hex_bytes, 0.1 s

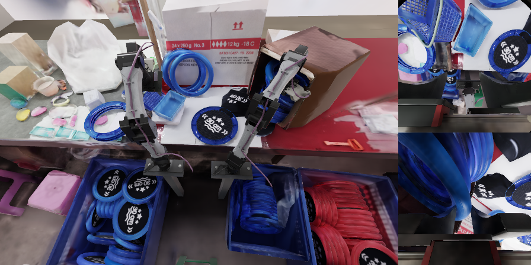R 394 600 674, 25 91 34, -79 39 -47, 37. L -259 564 591, 1 88 47, 100 1 -2, 87. Camera 866, -3 85 53, 100 4 0

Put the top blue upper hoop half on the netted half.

7F98067EB8027F57FEFFF800800800800800800000
